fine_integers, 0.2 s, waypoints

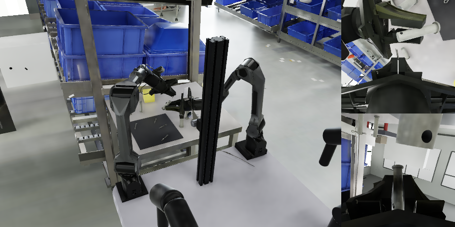R 276 18 119, 48 87 -14, -88 45 -16, 13. L 315 -19 162, 10 -72 -69, 54 62 -57, 1. Camera -811 448 870, 77 -31 -56, -38 -93 0
27580,1845,11859,-10156,14304,6670,1283,31471,-1905,16224,6904,25363,-10392,134

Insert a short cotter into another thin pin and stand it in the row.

27872,1519,11792,-10190,14364,6531,0,30762,-1483,15512,7952,25883,-9082,25
